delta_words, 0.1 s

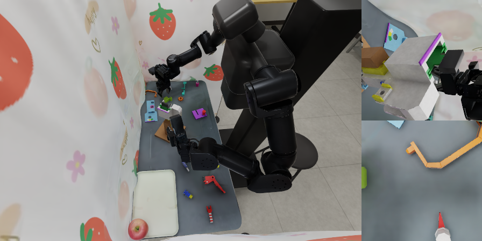R -116 898 841, 1 100 2, 75 -2 67, 52. L -43 737 450, -30 52 80, 94 0 35, 24. Camera 956, 0 83 56, 100 0 0

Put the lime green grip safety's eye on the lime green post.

R right 1 down 1 near 4 tipnear 1 ccw 1 tipleft 1 close 1 L right 0 tipaway 0
